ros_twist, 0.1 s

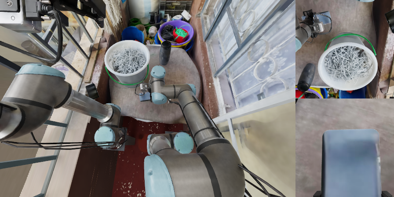R 324 -23 109, -2 13 -99, 98 19 0, 71. L 258 142 714, 47 2 -88, -1 100 2, 88. Camera -21 -46 907, 38 5 -93, 7 -100 -3

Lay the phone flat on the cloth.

right_twist: {linear: {x: -0.060, y: -0.055, z: -0.096}, angular: {x: 0.02, y: 0.01, z: -0.27}}
right_gripper: {position: 0.031}
left_twist: {linear: {x: 0.000, y: 0.000, z: 0.000}, angular: {x: 0.00, y: 0.00, z: 0.00}}
left_gripper: {position: 0.088}
